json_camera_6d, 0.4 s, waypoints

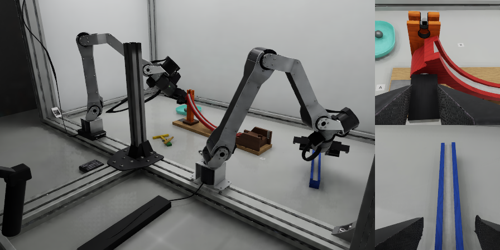R 458 92 992, 30 35 89, 91 16 -38, 51. L -27 -115 1295, 53 42 74, 72 25 -65, 26. Camera 500, 0 -93 -36
{"right": {"position": [0.458, 0.092, 0.992], "rotation": [0.277, -0.922, 0.270, 0.912, 0.164, -0.376], "gripper": 0.051}, "left": {"position": [-0.027, -0.115, 1.295], "rotation": [0.458, -0.872, 0.170, 0.715, 0.249, -0.653], "gripper": 0.026}}

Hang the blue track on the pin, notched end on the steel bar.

{"right": {"position": [0.470, 0.109, 1.032], "rotation": [0.271, -0.922, 0.276, 0.913, 0.157, -0.376], "gripper": 0.050}, "left": {"position": [-0.027, -0.115, 1.295], "rotation": [0.458, -0.872, 0.170, 0.715, 0.249, -0.653], "gripper": 0.000}}
